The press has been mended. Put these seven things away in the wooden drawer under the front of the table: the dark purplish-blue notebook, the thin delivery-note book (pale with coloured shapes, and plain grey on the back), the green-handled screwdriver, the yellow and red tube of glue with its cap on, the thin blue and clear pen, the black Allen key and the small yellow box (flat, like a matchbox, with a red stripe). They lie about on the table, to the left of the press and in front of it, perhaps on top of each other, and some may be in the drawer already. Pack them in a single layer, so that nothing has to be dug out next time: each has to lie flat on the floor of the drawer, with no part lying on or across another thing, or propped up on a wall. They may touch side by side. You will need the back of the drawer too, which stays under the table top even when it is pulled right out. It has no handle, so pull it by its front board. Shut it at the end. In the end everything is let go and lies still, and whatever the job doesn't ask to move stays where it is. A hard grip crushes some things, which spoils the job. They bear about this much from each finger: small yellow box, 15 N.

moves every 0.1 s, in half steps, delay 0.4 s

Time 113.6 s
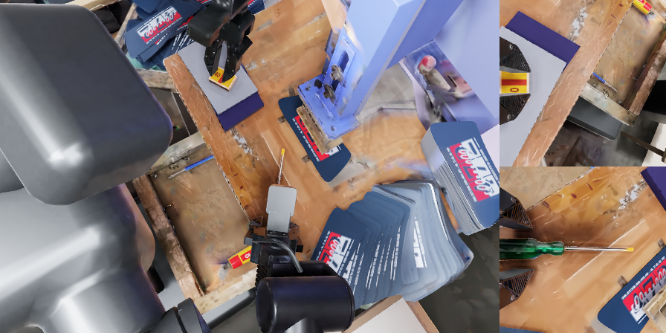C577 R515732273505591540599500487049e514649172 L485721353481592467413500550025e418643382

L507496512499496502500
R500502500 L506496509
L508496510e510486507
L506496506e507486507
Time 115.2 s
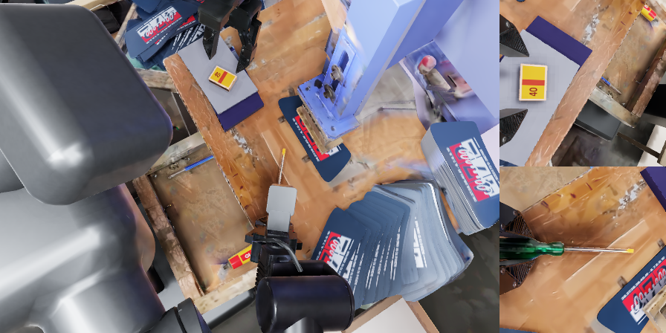C577 R515733274505591541599500487026e514649172 L488719359480591465412499547067e422639384

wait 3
R478482486496490502490
R457466475495482504490
R471470482499486502490
R468484477498482503490
R451488466496474507490
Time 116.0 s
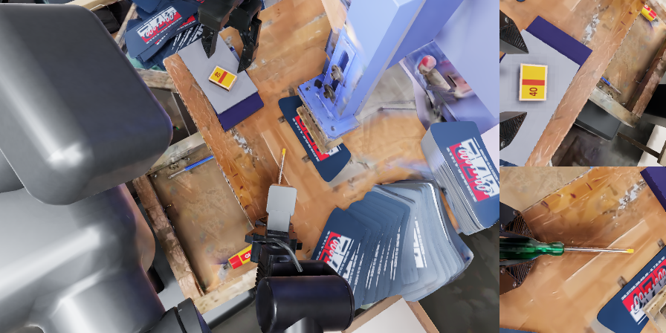C577 R514732273504592540599501488026e514648172 L488719359480591465412499547069e422640384

R449490465496476507490 Le503486507
R451504466497478505490 Le505484508
R445518464498474506490 L501498506
R441522462497476508490
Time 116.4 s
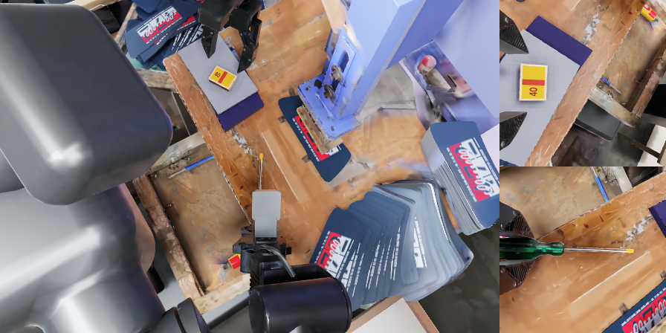C577 R505728268496592538600504502026e517643170 L488719359480591465412499547069e422639384

R451534466497480508490 L495522490
R456548472498480506490 L490542482500498500500
R457558467497482508490 L485552476
R468538477498490506490 L489536481
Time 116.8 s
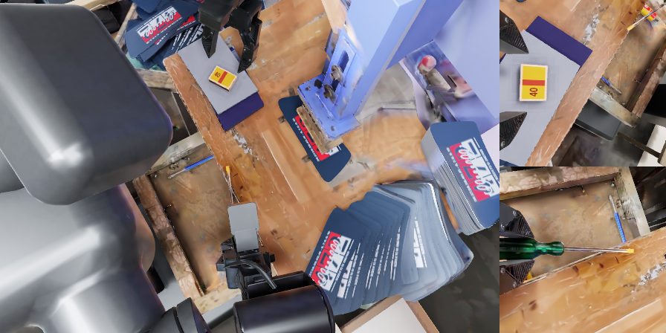C577 R494730260484593534597509521026e518638167 L488719359480591465412499547069e423638385

R473540480500490504490 L493518488
R470550480501486506490 L498508496
R462556473498486506490 L498506496
R474540481500490504490 L498504496
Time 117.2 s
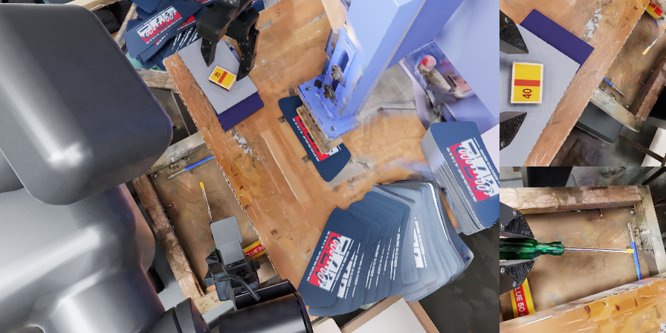C577 R486739255476592532594513533026e517638167 L487726356481592465412499547069e422640384

R479534489500494504490 L498504496
R487532491499494502490 L499506494
R487528491501494503490 L499506494
R490522493
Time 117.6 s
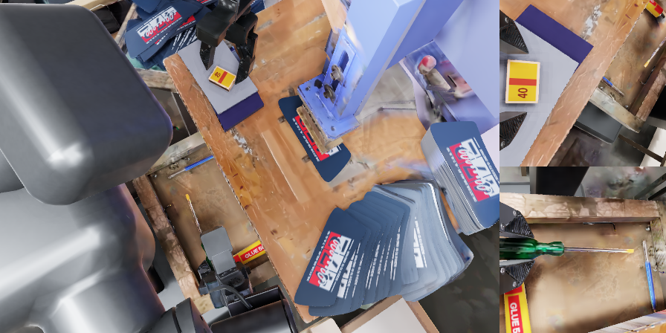C577 R480748252470591530590516541026e516640167 L487727356481592465411499546069e422641384

R493520493499496502490
R491516496
R494512498e489508498
R497510498
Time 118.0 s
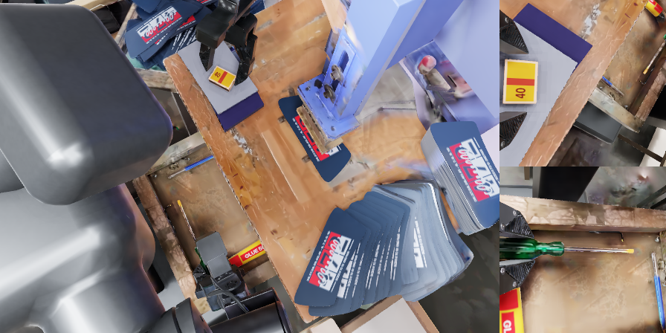C577 R478754250468590529588517545026e515643168 L486728355481592465411499547069e423641383

R494508498502498501490 L500500500
R497510498 L500504500
R497512498 L498504499
R498508499 L498504499
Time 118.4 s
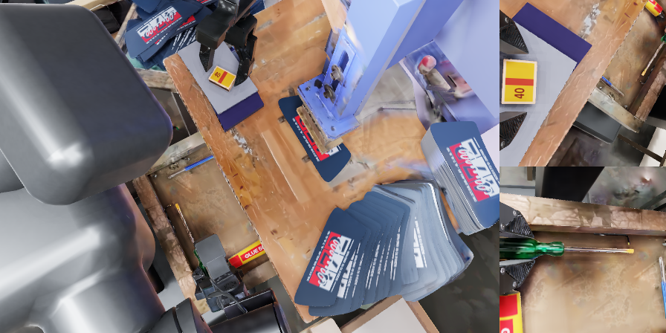C577 R477757249467590528587517546026e514644168 L486728355481591465411499547069e423641383

hold
hold
hold
hold
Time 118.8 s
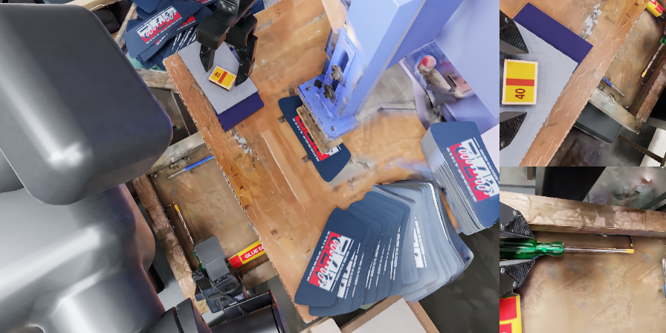C577 R477758249467590528587517547026e513645169 L486728355481592465411499546069e423641383

R500500500499500502514 L498500499500498500495
R500500500499500502511 L498500499500498500495
R502500501500500500509 L498500499500500500494
L499500502500500500494
L499500502500500500494
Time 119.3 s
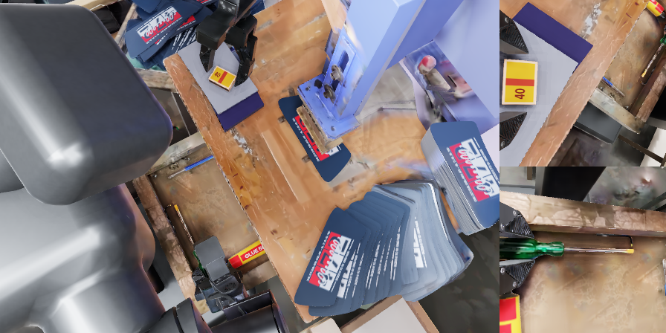C577 R476758249466590528586518547027e513645169 L486729355481592464411499546068e423641383

L502500501500500500494
L502500501500500500494
L500500500500500500494
L500498500500500500494
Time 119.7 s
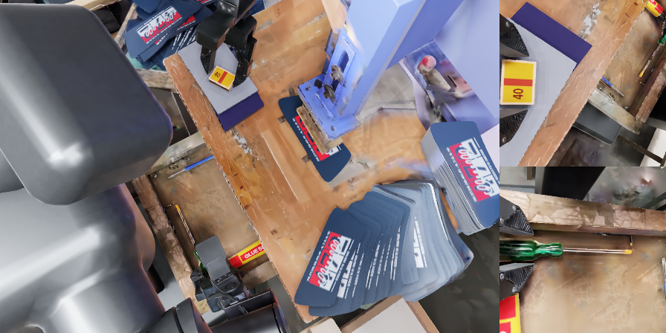C577 R477758250467590528587517547036e513645169 L486729354481591464411499546061e423641383

L500498500500500500494
L500500500500500500494
L500500500500500500495
L500500500500500500495
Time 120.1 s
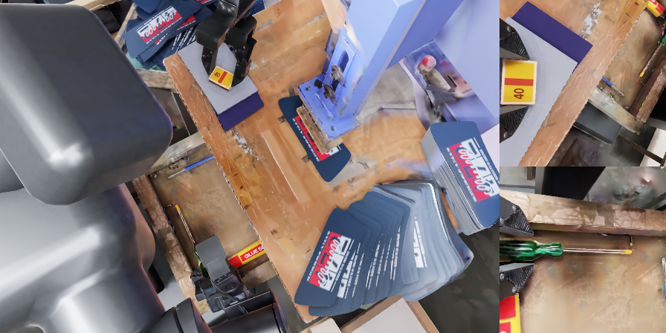C577 R477758250467590528587517547036e513645169 L486729355481591464411499546054e423641383

L500500500500500500495
R502470504501498498500 L500500500500500500507
R505440508502494497500
R508444513503494495500
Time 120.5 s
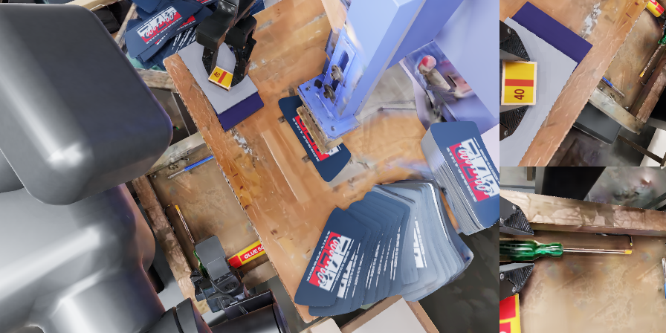C577 R477758249466590528586517547036e513645169 L486729355481591464411499546052e423641383

R525456531507484490500
R536460544510472485500
R537462553513470484500 L491486473493504496500
R531466551511472486500 L483474449488510492500
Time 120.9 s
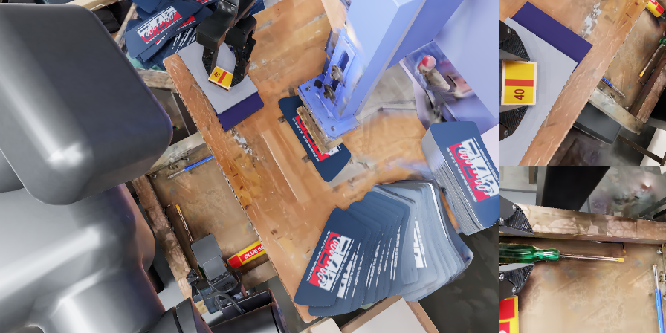C577 R475751250466590527585517550036e515642168 L486729355481591464411499546052e422641383

R527476539509480489500 L482478455490508493500
R522478536509482489500 L480488449491508492500
R525480535508480488500 L476496437488510490500
R523476539509480489500 L472498429486514489500
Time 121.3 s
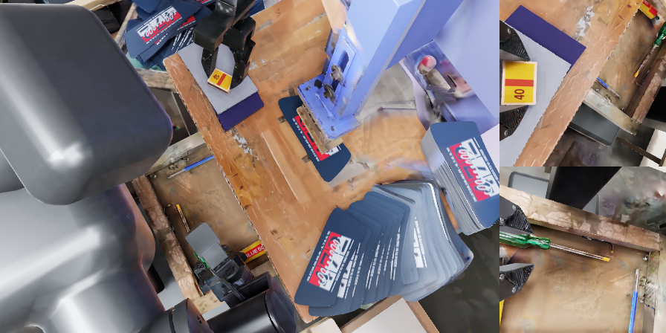C577 R481744257469592525574507567036e518642170 L485726350482590461413504549052e420640384

R518482531507486493500 L477500454492510495500
R518482528507486493500 L476502453493508496500
R523480534508482491500 L474504440491510492500
R525478538507480490500 L467504429489514491500
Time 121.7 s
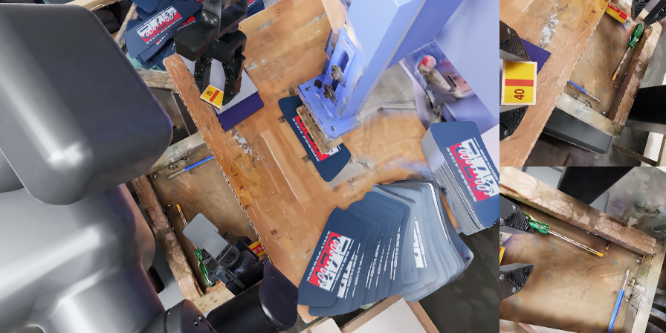C577 R484741261471592525565500576036e521643173 L482724339486589456416513553052e417640384

R521484530505486492500 L474504452492510495500
R519484529507486493500 L472512455496510495500
R523484531507480490500e506506513 L467520448500514496500
R527480539508478488500e508508517 L460522433499516497500e490528482
